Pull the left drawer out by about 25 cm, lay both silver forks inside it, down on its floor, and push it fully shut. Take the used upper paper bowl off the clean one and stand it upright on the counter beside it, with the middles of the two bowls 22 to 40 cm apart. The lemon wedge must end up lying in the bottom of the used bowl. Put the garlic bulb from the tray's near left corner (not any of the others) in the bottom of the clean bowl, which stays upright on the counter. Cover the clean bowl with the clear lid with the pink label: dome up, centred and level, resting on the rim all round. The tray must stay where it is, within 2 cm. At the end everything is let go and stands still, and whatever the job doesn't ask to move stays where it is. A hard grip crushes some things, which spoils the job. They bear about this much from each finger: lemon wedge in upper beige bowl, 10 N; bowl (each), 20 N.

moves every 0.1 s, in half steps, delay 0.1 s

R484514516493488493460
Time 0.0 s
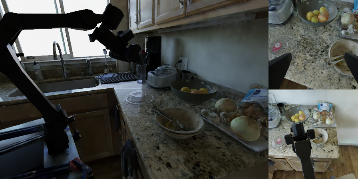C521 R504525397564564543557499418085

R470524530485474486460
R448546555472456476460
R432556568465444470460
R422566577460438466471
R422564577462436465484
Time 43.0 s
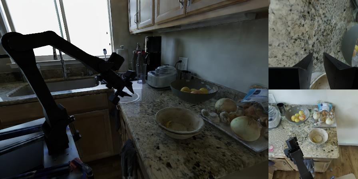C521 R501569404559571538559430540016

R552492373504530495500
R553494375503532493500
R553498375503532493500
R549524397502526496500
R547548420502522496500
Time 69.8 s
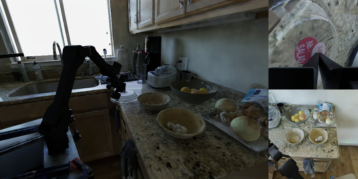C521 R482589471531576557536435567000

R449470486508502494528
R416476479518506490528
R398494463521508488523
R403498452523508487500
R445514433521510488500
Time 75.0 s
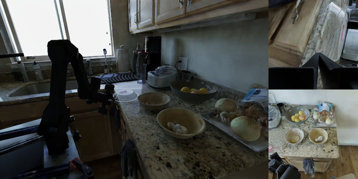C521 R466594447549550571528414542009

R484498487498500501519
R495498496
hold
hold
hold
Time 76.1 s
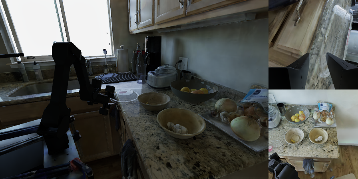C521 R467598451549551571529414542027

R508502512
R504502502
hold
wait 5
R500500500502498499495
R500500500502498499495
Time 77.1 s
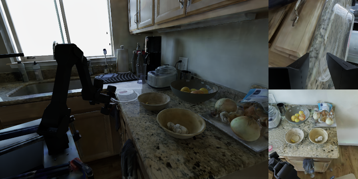C521 R469599453549551571529414542026

R500500500500500500490
R500502500498500501491
R501498502500500500491
R500498500502500499495
R500500500502500499495
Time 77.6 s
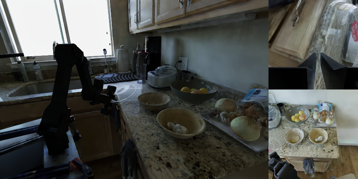C521 R469599453548551571528414542001

hold
hold
hold
hold
hold
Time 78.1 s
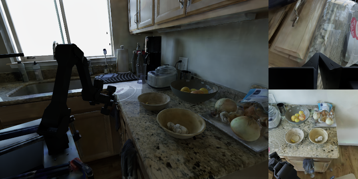C521 R469599453548550572528414542000

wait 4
R500492500
R500486500
R496482498
R496480493503500498500
R489486488510500493500
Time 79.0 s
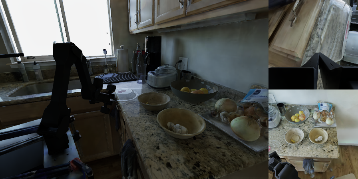C521 R468596452549550572528413541000

R484494484515498490500
R483502490518498488528
R484508498518498488528
R485512503518498488521
R484512501517498489500
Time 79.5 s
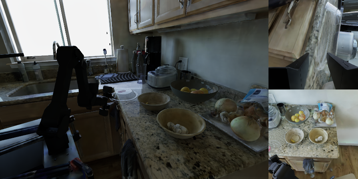C521 R464597451551534579519406528031

R491506501510498493500
R496502501
hold
hold
hold
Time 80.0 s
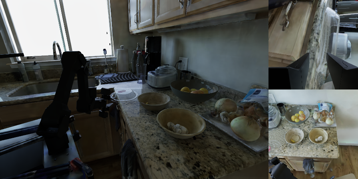C521 R463597451552528581515404524027

R503500508
R508502516
R511504519503500498500
R510504518
R510504518
R509502520
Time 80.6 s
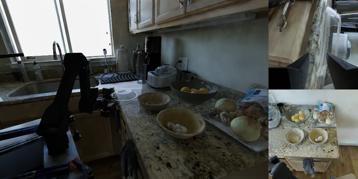C521 R465598455552527581514404523027

R505504511
R501500504
hold
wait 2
R498500501502498499495
R501500502502500499495
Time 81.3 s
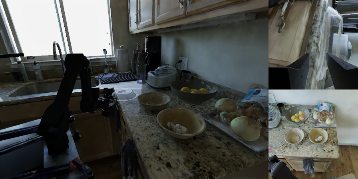C521 R466599456552527581514404523026

R500500500500500500490
R500498500500500500491
R502500499500500500491
hold
hold
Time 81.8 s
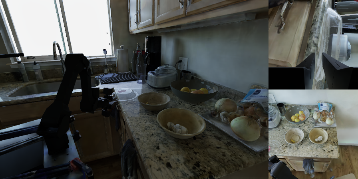C521 R466599456552527581514404523010

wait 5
R500500500500500500495
R500500500500500500495
hold
R500500500500500500505
hold
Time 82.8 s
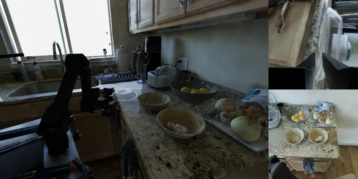C521 R466599456552527581514404523009

hold
hold
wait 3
R500484500
R500472500502500499500
R500454500
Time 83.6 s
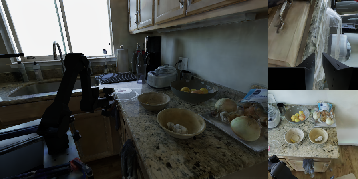C521 R466597456552526581514404522009

R500446500503498498500
R501428502505496497500
R502414503507492496500
R503404505507492496500
R503406505507492496500
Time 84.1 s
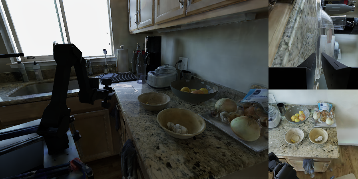C521 R467578457549521585511402518008

R519406492507496496500
R534406482507498496500
R566434458505508497500
R590466437503518498500
R604486422503522498500
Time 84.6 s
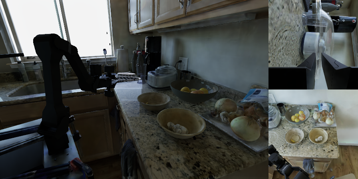C521 R479560450553516584509401514008

R607496418503524498500
R604500415502524499500
R602500412502526499500
R594500403502528499500
R586504396502530499500
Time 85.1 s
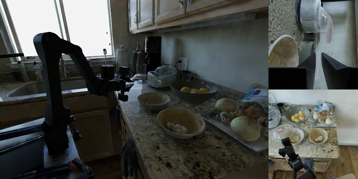C521 R503559431568514572510401510008

R576506388500530500500
R570504385500530500500
R556508380500532500500
R549506373500534500500
R540506369500536500500
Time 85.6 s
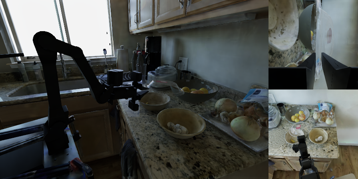C521 R520561402585514551513401507008

R538508371500536500500
R529510386498530501500
R527508397498526501500
R518504427500518500500
R512504451500514500500
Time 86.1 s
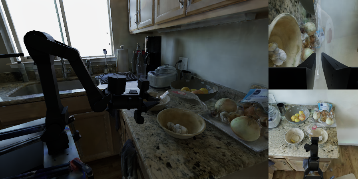C521 R529563372596515525515401503008

R506500477500506500500
R502500492
hold
hold
hold
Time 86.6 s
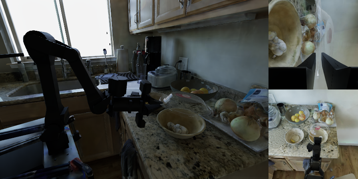C521 R530563369596515522515401503008

R497522502499500503500
R494542502498500508500
R490556500498500511500
R489556498496500512500
R489550495496502512500
R491544497498500511500
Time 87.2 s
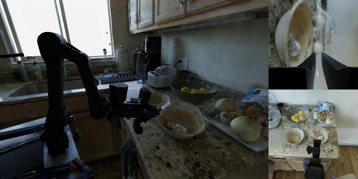C521 R528574369595523522523403505008

R492538498498500511500
R493534497496502512500
R496528498496500512500
R499524498496500512500
R499516498498500508529
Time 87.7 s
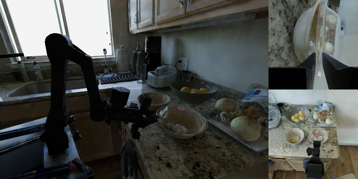C521 R526582369592533522532405508008

R499506498499500503529
R499502498500500500519
hold
hold
hold
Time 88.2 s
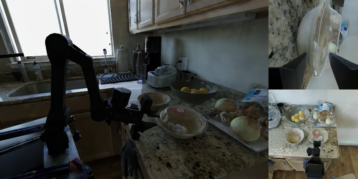C521 R526583369592534522533406508036

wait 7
R486498497498502508500
R473500492497502517500
R464484490495500518514
R466466492497500517514
R469446494499500513508
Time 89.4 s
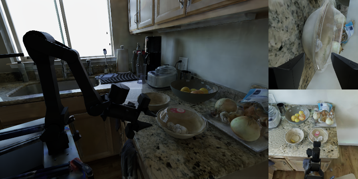C521 R520579367587544520543410510052

R471438493498500511500
R477446494498500508500
R482456495497500507500
R492476498
R497490499
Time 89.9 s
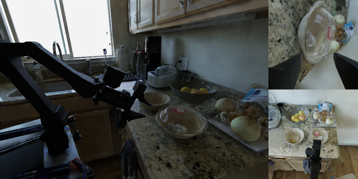C521 R515568366584551519550414512050

hold
hold
hold
hold
hold
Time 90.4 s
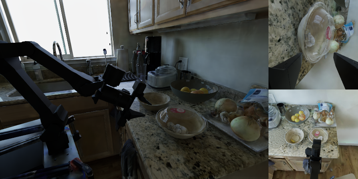C521 R515568366584551519550414512050

hold
hold
hold
hold
hold
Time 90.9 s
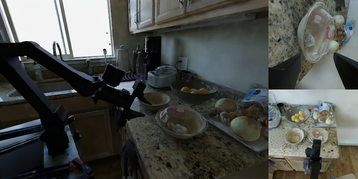C521 R515568366584551519550414512050

hold
hold
hold
hold
hold
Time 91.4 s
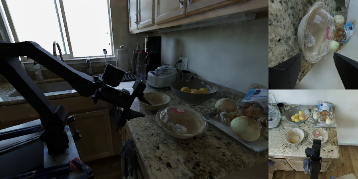C521 R515568366584551519550414512050

done
